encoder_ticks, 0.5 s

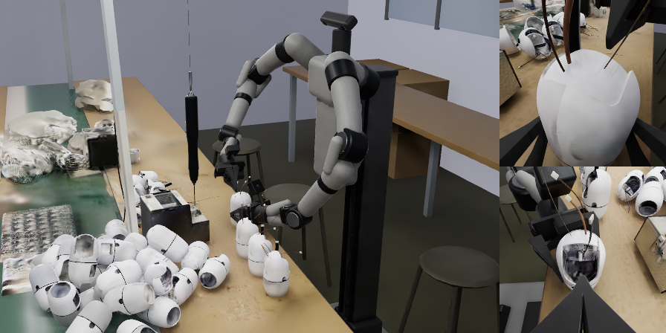R joints -38 59 -75 -103 28 -16 -32, 333 -36 115, 6 88 -46, 100 -6 1, 0. L joints -29 46 -86 -82 32 -40 -5, 335 20 52, 40 -89 -23, -91 -41 -1, 70. Camera 930 1692 857, -33 -88 -34, -94 35 0
1621,2721,1193,879,2372,1865,1687,0,1717,2567,1074,1117,2408,1588,1986,70

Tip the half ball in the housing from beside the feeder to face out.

1592,2748,1182,849,2383,1889,1683,0,1717,2567,1077,1121,2412,1585,1977,62
